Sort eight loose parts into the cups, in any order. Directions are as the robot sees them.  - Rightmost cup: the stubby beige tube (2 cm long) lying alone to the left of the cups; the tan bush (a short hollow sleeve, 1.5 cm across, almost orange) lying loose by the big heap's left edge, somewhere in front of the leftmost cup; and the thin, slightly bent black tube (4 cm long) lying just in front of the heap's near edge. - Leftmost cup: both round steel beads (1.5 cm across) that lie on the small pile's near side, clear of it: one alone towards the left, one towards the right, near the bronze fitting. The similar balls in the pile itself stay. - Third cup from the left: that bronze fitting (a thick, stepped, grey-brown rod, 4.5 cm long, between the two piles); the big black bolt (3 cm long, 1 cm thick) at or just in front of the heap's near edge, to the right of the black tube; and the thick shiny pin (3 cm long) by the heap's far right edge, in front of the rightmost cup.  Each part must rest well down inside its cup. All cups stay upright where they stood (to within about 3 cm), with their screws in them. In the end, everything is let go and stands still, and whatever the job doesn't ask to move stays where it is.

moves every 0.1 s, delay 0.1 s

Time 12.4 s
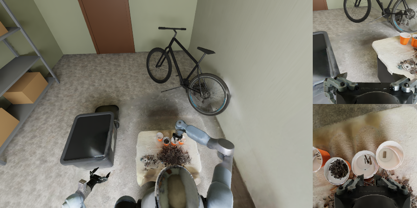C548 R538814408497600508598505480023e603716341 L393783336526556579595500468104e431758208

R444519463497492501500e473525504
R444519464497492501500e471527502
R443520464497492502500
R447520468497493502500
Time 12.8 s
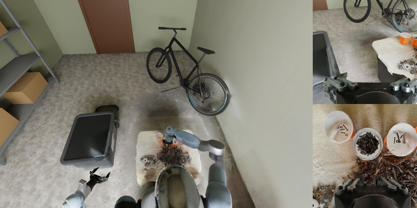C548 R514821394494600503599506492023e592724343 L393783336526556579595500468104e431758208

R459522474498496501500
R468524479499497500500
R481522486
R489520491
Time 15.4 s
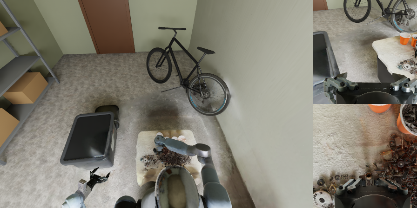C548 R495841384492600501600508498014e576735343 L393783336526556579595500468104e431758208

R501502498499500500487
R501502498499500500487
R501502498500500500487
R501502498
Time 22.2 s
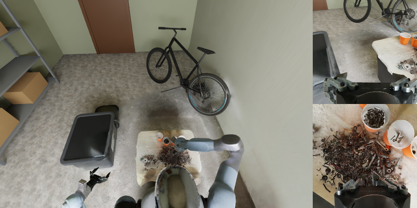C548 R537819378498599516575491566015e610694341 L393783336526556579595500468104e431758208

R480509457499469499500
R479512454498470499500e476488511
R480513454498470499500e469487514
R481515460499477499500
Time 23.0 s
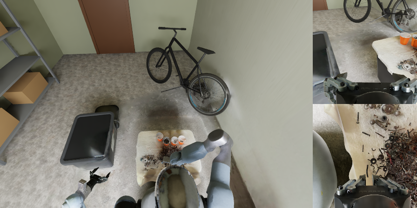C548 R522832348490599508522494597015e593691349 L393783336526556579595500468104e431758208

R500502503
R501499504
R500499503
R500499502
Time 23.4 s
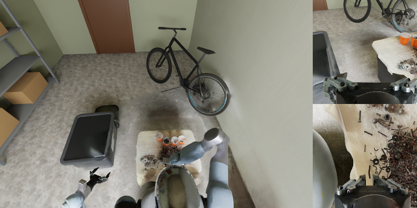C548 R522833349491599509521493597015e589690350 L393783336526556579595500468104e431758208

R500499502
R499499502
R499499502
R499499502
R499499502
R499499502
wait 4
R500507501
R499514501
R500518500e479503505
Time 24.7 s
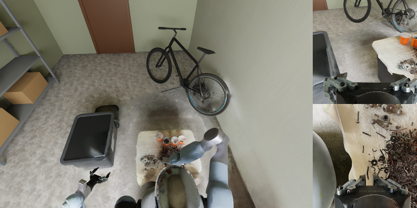C548 R521835350491599510521492597015e587690351 L393783336526556579595500468104e431758208

R500517499e477500505
R502513502
R502512502
R501509498500500499494
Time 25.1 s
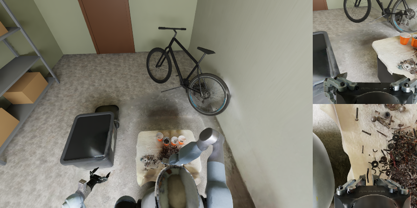C548 R521840350491599510521492597015e582691352 L393783336526556579595500468104e431758208

R500505498500500499494e491500502
R500503498499500500487e492497501
R501503499500500500490
R503502500
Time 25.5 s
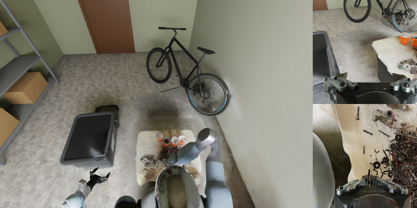C548 R521841350491599510522492597003e579692353 L393783336526556579595500468104e431758208

R502501499
R501501497
R501501497
R501501498
R501501498
R501501498
R501501498
R501501498
R501501498
R501501498
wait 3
R502490499
R504480500
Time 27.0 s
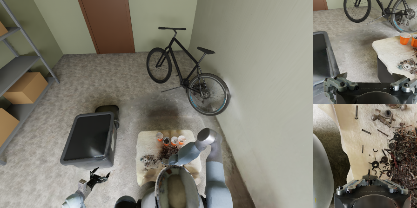C548 R521841349491599510522492597003e581689352 L393783336526556579595500468104e431758208

R510466516500501500498
R515459529500503500498
R522463548501506499498
R526471556501508499498e508463491
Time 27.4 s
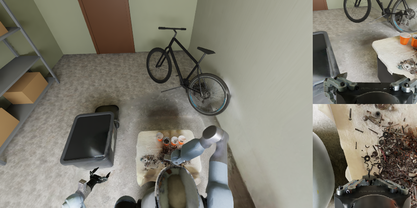C548 R527828357492599508525495597003e585679350 L393783336526556579595500468104e431758208

R529478564502509499498e501470493
R529481568502509498498
R529483567501510498498
R530483568502510498498
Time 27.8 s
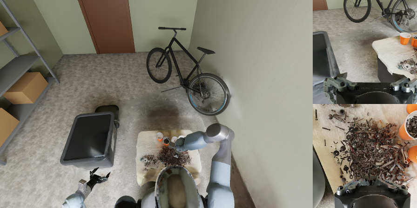C548 R538822376495600507535495593003e587671348 L393783336526556579595500468104e431758208

R531483569502510498498e492493500
R530484568501510498498e487497502
R528489567502508499498
R527495564502507499498
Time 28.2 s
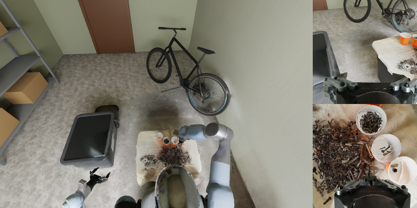C548 R550817400498600507547495588003e585671348 L393783336526556579595500468104e431758208

R521512546501505499498
R513521536502503499498
R506530519
R502531511
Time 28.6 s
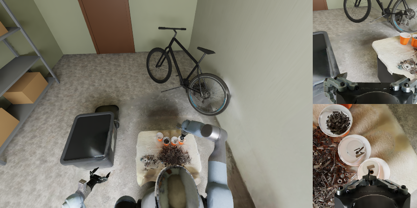C548 R558823415499600508552494585003e581680351 L393783336526556579595500468104e431758208

R500526506
R499520505
R499508505
R498501504
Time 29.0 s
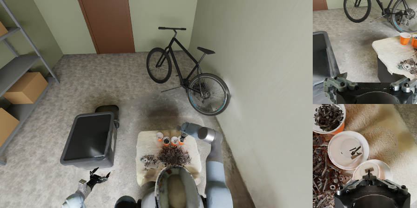C548 R558833417500600508552493585003e579689353 L393783336526556579595500468104e431758208

R498497504
R498497504
R498497503
R498497503
R497497503
R498497503
R498497503
R498497503
R498497503
R498497503
R498498503
R498498502
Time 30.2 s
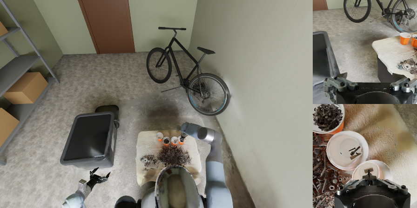C548 R558833417500600508552493585003e579690353 L393783336526556579595500468104e431758208

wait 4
R499500501500499500514
R500501501500499500509
R500489499500500500506
R501477497
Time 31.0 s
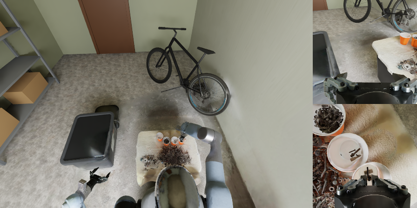C548 R557832417499600509551493585011e579688353 L393783336526556579595500468104e431758208

R502461493500502500500
R503453488500503500500
R501463469498509500508
R499476454496515499508
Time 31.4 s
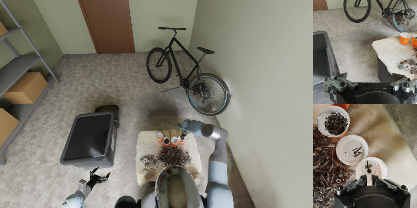C548 R558817414500600509555492583012e583676350 L393783336526556579595500468104e431758208

R499497436493519499506e513478490
R498508432493521499500e510485493
R502517429493522498500
R502520427493524499500
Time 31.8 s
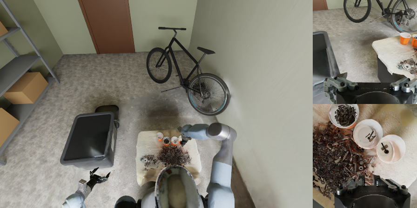C548 R557817388503600501580497560018e589668346 L393783336526556579595500468104e431758208

R500520430493524499500
R500521431493523499500e504505500
R501524442495516499500e505511502
R503525450496510499500
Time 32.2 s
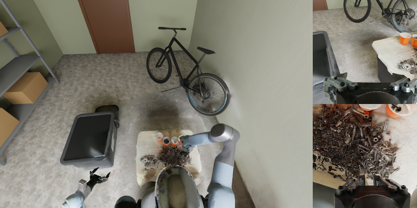C548 R556825364503600493594499533018e592670346 L393783336526556579595500468104e431758208

R502522467497506500500
R501519480498502500500
R502511492e509514500
R503505496e509509499
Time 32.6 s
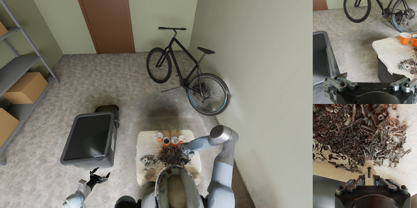C548 R556831356503600491596500528018e594674347 L393783336526556579595500468104e431758208

R500501498
R500501498
R501501498
R501501498
R501501498
R501501498
R501501498
hold
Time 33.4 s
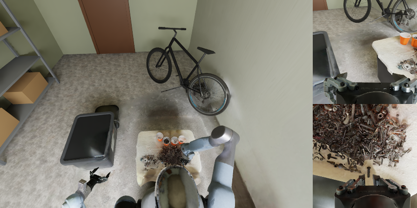C548 R556832355503600491596500528018e595676346 L393783336526556579595500468104e431758208

hold
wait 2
R501508499
R502516499
R501518498
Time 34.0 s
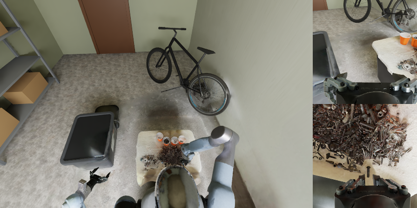C548 R557834355503599490596500528018e596678346 L393783336526556579595500468104e431758208

R500516499e506519501
R500514500e509518499
R500512499
R499507500500500500482
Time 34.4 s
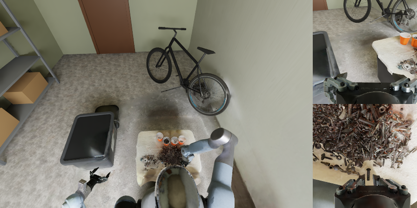C548 R557841354503599490596500528018e597685347 L393783336526556579595500468104e431758208

R499504501500500500482
R499501501500500500489
R499500501500500500495e504503499
R499500500500500500495e504503499
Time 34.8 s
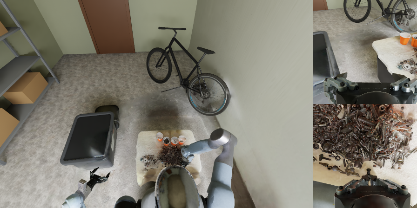C548 R557841354503599490596500528006e597686347 L393783336526556579595500468104e431758208

R499501500500500500495
hold
hold
R499490502
R498480505
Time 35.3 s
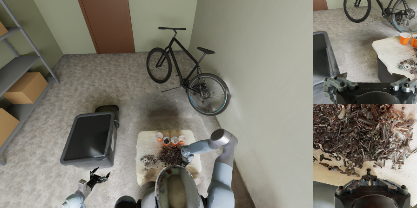C548 R557841354503599490596500528006e598686347 L393783336526556579595500468104e431758208

R493466520502502501495
R489459532504504502495e514478490
R484461548507507502495e514485491
R480467555509509503495
